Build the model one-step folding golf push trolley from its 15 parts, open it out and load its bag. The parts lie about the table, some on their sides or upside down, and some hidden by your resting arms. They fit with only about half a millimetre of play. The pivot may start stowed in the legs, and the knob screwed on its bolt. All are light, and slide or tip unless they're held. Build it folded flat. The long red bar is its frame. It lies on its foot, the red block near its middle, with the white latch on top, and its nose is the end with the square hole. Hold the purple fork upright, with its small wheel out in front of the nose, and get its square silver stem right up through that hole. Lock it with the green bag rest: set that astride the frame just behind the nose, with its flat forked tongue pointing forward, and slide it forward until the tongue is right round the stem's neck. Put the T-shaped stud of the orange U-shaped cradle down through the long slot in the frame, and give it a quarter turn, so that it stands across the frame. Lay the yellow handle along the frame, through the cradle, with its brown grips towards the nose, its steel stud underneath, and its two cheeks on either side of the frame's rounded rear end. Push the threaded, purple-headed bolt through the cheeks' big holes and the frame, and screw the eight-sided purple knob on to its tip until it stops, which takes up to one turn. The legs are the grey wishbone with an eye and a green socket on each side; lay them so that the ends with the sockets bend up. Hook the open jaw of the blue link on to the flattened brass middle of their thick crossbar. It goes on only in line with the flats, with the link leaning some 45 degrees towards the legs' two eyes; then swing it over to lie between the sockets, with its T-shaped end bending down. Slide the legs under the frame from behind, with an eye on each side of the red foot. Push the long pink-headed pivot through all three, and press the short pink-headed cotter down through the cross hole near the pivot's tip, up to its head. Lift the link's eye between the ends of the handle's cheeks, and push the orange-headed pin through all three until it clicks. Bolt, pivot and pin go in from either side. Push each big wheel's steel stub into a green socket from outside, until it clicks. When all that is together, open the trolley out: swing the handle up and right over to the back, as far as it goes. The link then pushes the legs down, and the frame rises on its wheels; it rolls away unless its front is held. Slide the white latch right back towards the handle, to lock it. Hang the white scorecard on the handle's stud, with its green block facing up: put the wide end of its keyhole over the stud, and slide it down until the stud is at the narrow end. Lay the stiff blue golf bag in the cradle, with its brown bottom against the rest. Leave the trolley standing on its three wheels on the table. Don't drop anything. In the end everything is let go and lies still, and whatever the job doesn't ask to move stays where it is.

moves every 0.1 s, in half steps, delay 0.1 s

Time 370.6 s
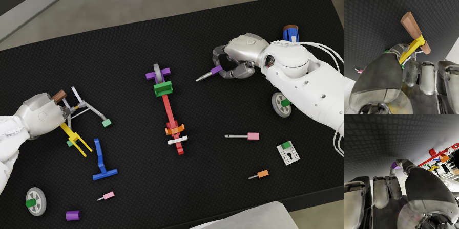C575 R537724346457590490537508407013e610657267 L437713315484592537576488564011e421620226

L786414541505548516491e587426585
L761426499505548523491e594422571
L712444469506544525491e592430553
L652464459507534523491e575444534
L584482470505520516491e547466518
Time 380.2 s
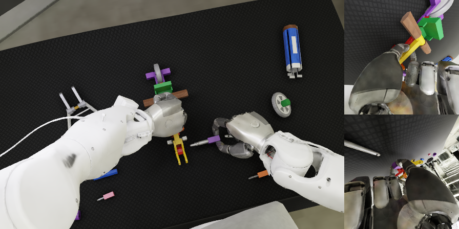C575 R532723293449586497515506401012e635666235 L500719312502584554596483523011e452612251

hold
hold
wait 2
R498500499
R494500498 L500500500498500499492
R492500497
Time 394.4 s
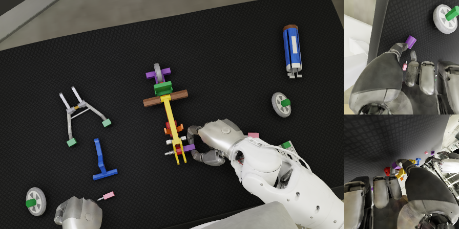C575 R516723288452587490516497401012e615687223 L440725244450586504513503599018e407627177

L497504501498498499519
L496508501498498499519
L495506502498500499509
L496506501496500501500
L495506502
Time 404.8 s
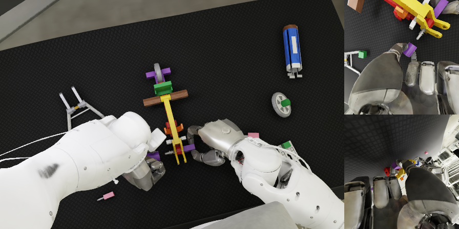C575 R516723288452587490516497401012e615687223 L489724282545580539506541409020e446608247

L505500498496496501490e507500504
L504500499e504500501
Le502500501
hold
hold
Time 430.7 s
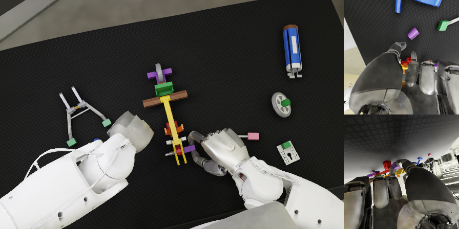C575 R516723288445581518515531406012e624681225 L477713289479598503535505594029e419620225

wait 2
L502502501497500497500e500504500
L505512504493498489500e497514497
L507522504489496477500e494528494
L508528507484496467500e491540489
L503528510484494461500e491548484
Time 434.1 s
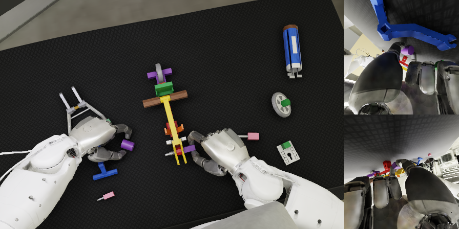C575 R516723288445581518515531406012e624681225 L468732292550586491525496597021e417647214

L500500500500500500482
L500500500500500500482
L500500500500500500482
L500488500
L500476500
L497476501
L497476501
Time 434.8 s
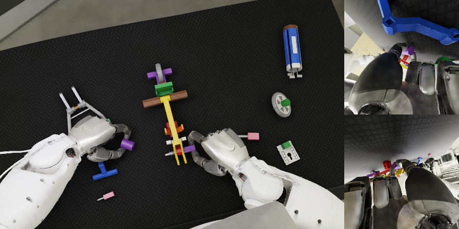C575 R516723288445581518515531406012e624681225 L468728292550586491525496597021e416645213

L499472502
L499474502
L500488500
hold
hold
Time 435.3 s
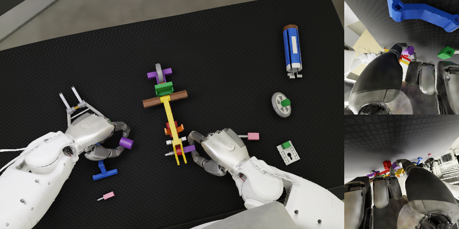C575 R516723288445581518515531406012e624681225 L468724292550586491525496597021e414642212

hold
L500488506496496499490e497494501
L504456520487484495490e495478502
L510424527475476493490e490460503
L516408520468474493490e489450502
L520406505466478495490e490448499
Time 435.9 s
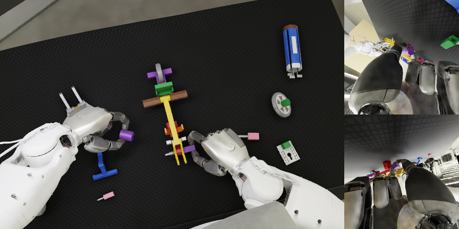C575 R516723288445581518515531406012e624681225 L471710296556582485509512599021e413637212

L518422489470486496490e491456495
L512450489482494498490e495472496
L504480495494498500490e498490499
hold
hold
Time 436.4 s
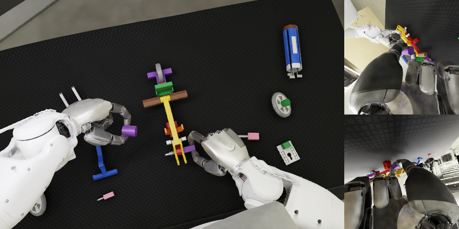C575 R516723288445581518515531406012e624681225 L473699294558578476503527596021e412629212

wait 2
L501504498496500499490e502500505
L506518496486496497490e506502515
L513534492475492498490e512504527
L519546488465490498490e519506538
L523554483456488498490e526506547
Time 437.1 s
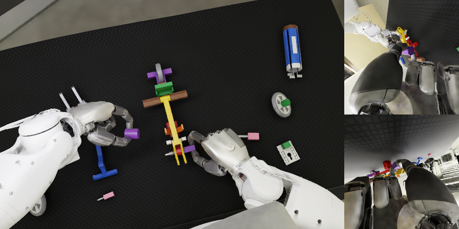C575 R516723288445581518515531406012e624681225 L475705293561571466498544590021e415630217

L527558476452488498490e530508553
L529556472449490499490e536508555
L528552469447490501490e542508557
L527544471450490504490e544506555
L528534474454492505490e546506552
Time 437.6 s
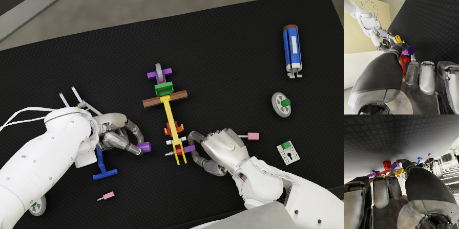C575 R516723288445581518515531406012e624681225 L482720285567549444489581558021e424632231

L525526477458494505490e546506545
L521518482465496503490e542504538
L518510489473498504490e536504531
L513506492482500502490e526502522
L508504494489500501490e515502512
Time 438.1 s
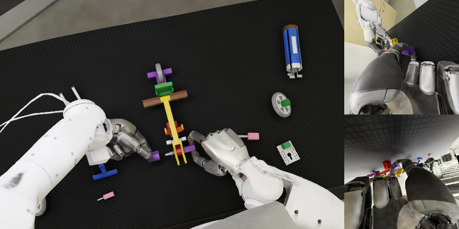C575 R516723288445581518515531406012e624681225 L487724281568533435484594531021e433633240

Le507500504
hold
hold
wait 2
L506498502
L509496503497498501490
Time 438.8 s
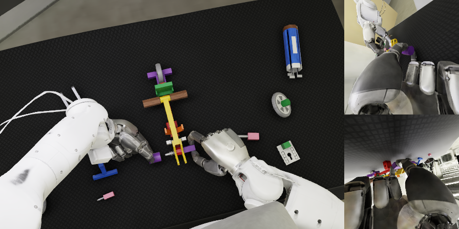C575 R516723288445581518515531406012e624681225 L488724281568532434484594529021e435633241

L511496504
L511498504
L506500502
L506500502
L508500503e513492511
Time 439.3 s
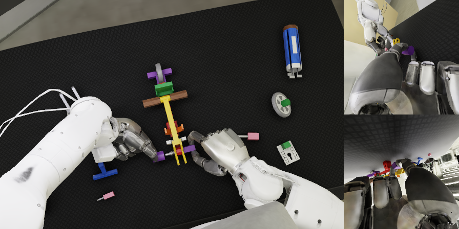C575 R516723288445581518515531406012e624681225 L490724282568531434483595528021e436632243

L506502502e513492511
L506500502
L508500503
L508500503
L504502501
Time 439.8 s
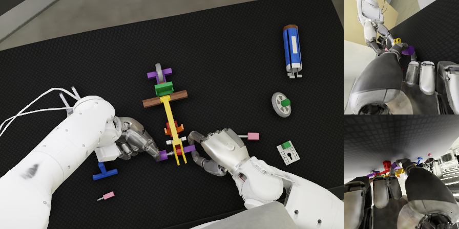C575 R516723288445581518515531406012e624681225 L492724282568531434483595528021e438631244

L504502501
L506500502
L508500503
L506502502
L504502501
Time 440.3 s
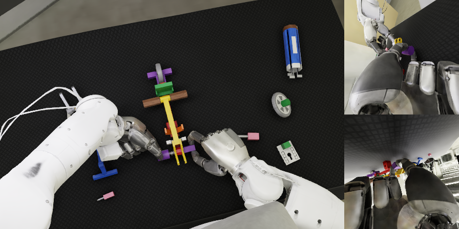C575 R516723288445581518515531406011e624681225 L493724282568531434483595528021e439631245

L506500502e512492508
L506500500e512492508
L508500503
L508500503
L506500502
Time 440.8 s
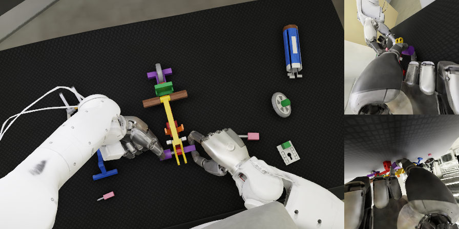C575 R516723288445581518515531406011e624681225 L495724283568531434483595528021e440630246

hold
hold
hold
hold
R498498499496498499491 L502502501514498503490
R498498499491498497491 L502500501530498506490
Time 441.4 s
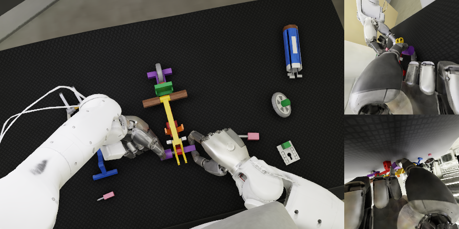C575 R516724288446582517515529406011e624681225 L495724283568535436482593532021e439629245

R497496501490500499491 L501496503535500508490
R498498499490500499491 L502498501537500509490
R498498499488500498491 L502498501537500509490
R498496499488500498491 L500496500535500508490
R496496499490500499491 L500496500536500506490
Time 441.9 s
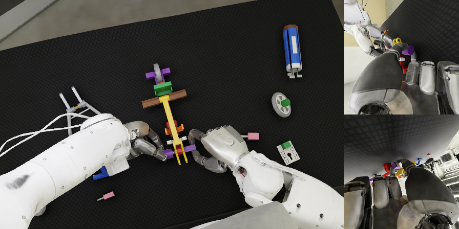C575 R516723288448585508516519403011e623681227 L496724283564561453474575561021e432622240

R496498499490500499491 L502498501535500508490
R498498499488500498491 L502498501535500508490
R498498499488500498491 L502498501535502508490
R498498499490498499491 L502498501535502508490
R498498499490498499491e485514488 L502498501535500508490
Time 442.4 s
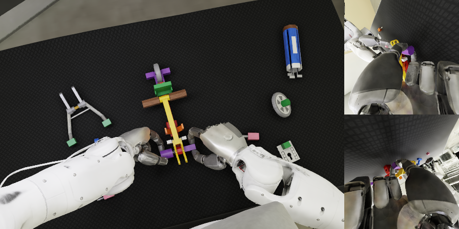C575 R516723288450587500516509402011e622681228 L496724283558578476470548582021e429619237

R496498499488500498491e482518485 L502498501535500508490
R495500496487500500491 L501500498535502508490
R496500499487500500491 L503498499537502509490
R498498499488500498491 L503498499537500509490
R499498497494500498491e488510492 L503500499520502505490
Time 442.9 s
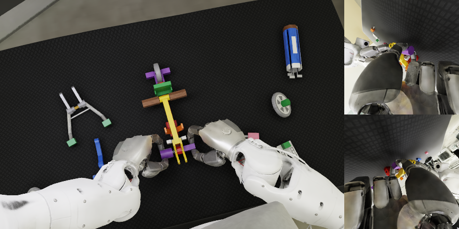C575 R516723288452587490516498401011e619683227 L496724283551586506467514593021e429619237

Re491508489 Le495506496
Le494506494
hold
hold
hold
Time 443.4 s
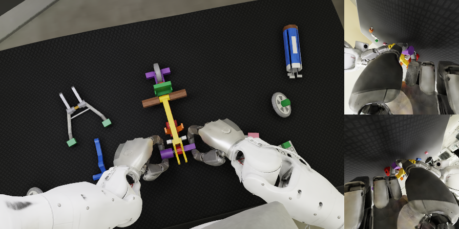C575 R516723288452587490516498401011e618684226 L496724283551586507467513594020e429620238

L503498499500500500514
L503498499500500500514
L502498501500502500511
hold
hold
hold
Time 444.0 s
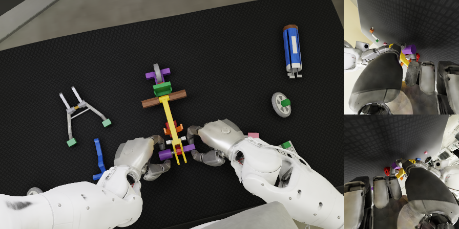C575 R516723288452587490516497401011e618684226 L496723283551586506468513594029e429620237

hold
R499500502504500501491 L500500500485500495500
R500500500508500503491 L500502500471500492500
R501502498509500503491 L499500502467500491500
R500502500509500503491 L500498500465500490500
R500500500510500501491e498506480 L499498502467500493500
R502500501512500502491e498506480 L499498502467500493500
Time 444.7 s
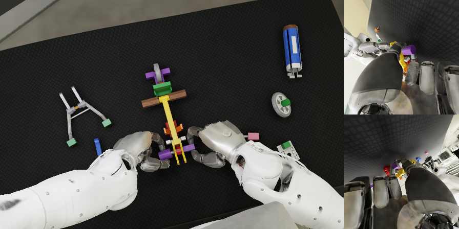C575 R516723288450587497516506401011e619684224 L496724283558579480470543585029e428620236

R499500497509500503491 L502498501467500491500
R500500500509500503491 L503500499467500491500
R500500500511498504491 L502500501465500490500
R500502500512498502491 L502500501465500490500
R501502498510500501491 L503500499467500491500
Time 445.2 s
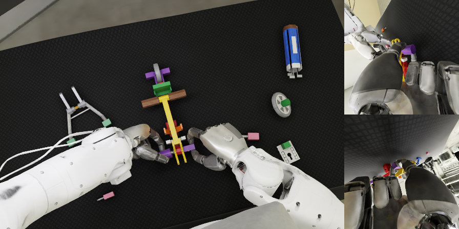C575 R515723288448585505516516403011e620684222 L496724283564564457475571566029e431622239

R501500498509500503491 L503500499467500493500
R500500500509500503491e512490508 L500500500465500492500
R500500500510500501491e513490513 L502500501465500490500
R502500501510500501491 L503502499467500491500
R502500501511500504491 L503502499467500491500
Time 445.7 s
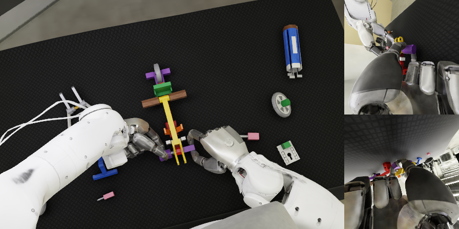C575 R516723288446583513515525404011e622683222 L496724283568541440481590540029e437627243

R500502500511500504491 L503500499465500490500
R500502500510500501491 L503500499465502492500
Re507492511 L503502499480502495470
Re508492513 L505502498496500499470
L503500499500498500480
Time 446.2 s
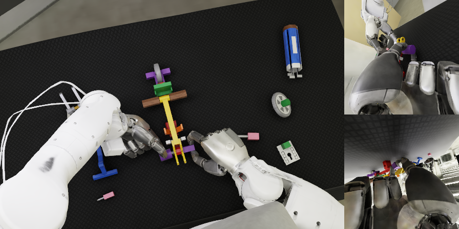C575 R515723288445581518515531406011e623682222 L496724283570524432486597519023e443634247

L502500501500500500480
L500500500501500498480
R500500500496500499491 L501500498514500503490
R500500500492500497491 L502500501529500508490
R499498502492500499491 L501496503535500508490
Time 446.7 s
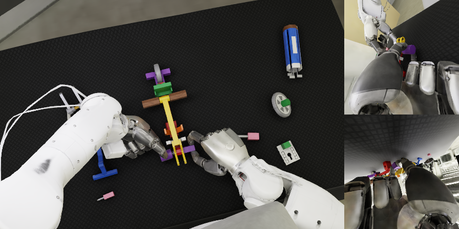C575 R516723288445582516515528405011e623682223 L496724283569533435483594530023e440631245

R500498500490500499491 L499498502535500508490
R500498500489500496491 L499498502533500507490
R500498500489500496491 L499498502533500507490
R500498500490500499491 L499498502533500507490
R498498499490500499491 L499498502535500508490
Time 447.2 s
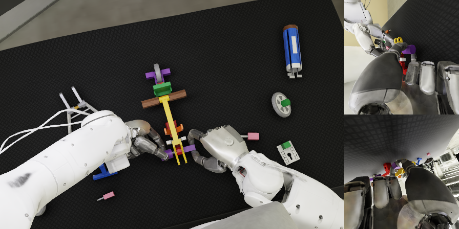C575 R516723288447585508516519403011e622682225 L497724283565557450476578558023e433623241

R498498499490500499491 L500500500535500508490
R498498499490500499491 L500500500533500507490
R498498499491500497491 L499498502533500507490
R497498501491498497491 L499498502535500508490
R500500500488498498491 L502500501535500508490
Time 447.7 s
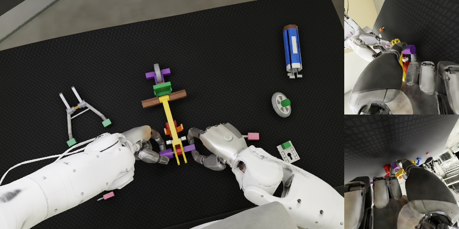C575 R516723288449586500516510402011e621683226 L497724283560575473471552580023e429620237

R500500500488500498491 L502500501533500507490
R498498499490500499491e484512490 L500500500533500509490
R498498499490500499491e483514488 L500500500533500509490
R499500497488500498491 L502500501533500507490
R499500497489500496491 L502500501535500508490
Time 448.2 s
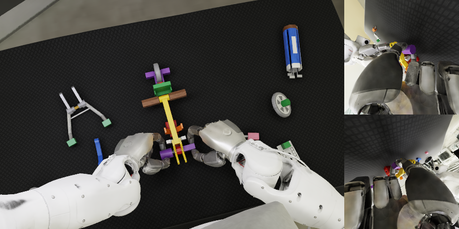C575 R516723288451587492516500401011e618684225 L497724283553585499468521592023e429620237

R499500497494498498491 L500500500520500505490
Re494506494
Re494506492
hold
hold
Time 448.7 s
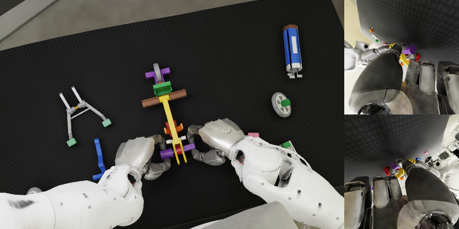C575 R516723288452587490516498401011e617685225 L497724283551586506468512594023e430620238

hold
hold
L500500500500500500514
L500500500500500500512
L500500500500500500509
hold
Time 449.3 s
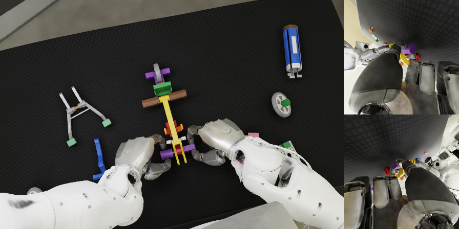C575 R516723288452587489517497401011e617685225 L497724283551586506468512594029e430620238

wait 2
R500500500504500501491 L500500500484500497500
R500500500508500503491 L500500500469500491500
R500500500510500501491 L499498502467500491500
R500500500512500502491e500504483 L500498500467500491500
R500500500511500504491e502504482 L500498500467500491500
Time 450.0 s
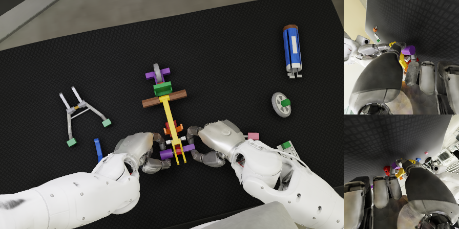C575 R516723288451587495517504402011e618685224 L497724283557581485469537587029e428620237

R500500500509502503491 L499498502467500491500
R500500500509500503491 L500498500467502491500
R500500500511500504491 L500500500467502491500
R502500501512500502491 L502500501467500491500
R502500501510500501491 L503500499467500491500
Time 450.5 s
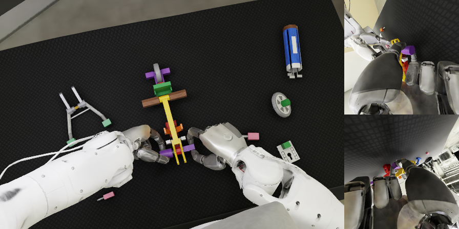C575 R516723288448585503516514402011e619685221 L496724283563567461474566571029e430621238

R500500500509500503491 L501500498465502492500
R501500498511500504491e514490509 L500500500465502492500
R501500498512500502491e515488512 L502500501467500491500
R501500503510500501491 L501500498467500491500
R501502503509500503491 L501500498467502491500
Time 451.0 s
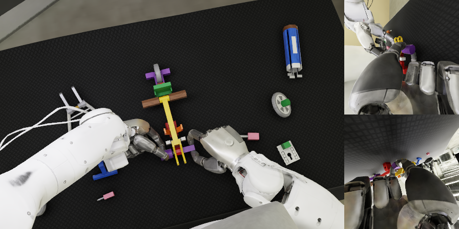C575 R515723288446584511516523404011e621683222 L496724283568546442480587546029e436627243

R502500501511500504491 L503502499465502490500
R501500498510500501491 L503502499465500492500
R501500498510500501491e510490514 L501502496467500493500
R500500500506500502491e509490516 L503500499483502494470
L503500499496502499470
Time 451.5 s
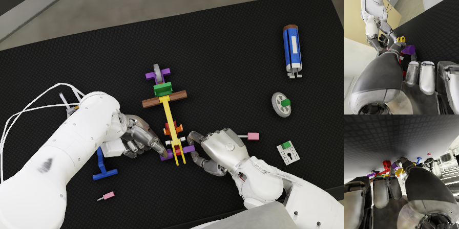C575 R516723288444581517515531406011e623682222 L496724283570523432487597520022e443634246

L500500500500500500481
L500500500500500500481
L500500500500500500481
R502500501496500499491 L501500498514500503490
R502500501492500497491 L503500499529500508490
R499498502492500497491 L499498502535500510490
